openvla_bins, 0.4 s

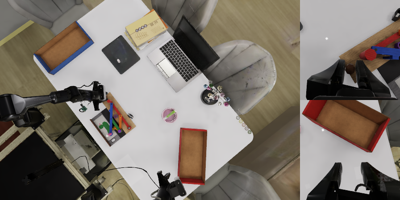R 100 394 868, 33 -12 93, 44 90 -4, 35. L -263 -21 1034, 49 2 87, 5 100 -6, 19. Camera 1063, 0 -9 -100

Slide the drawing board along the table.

61 98 133 136 120 65 101 126 130 126 129 128 127 92
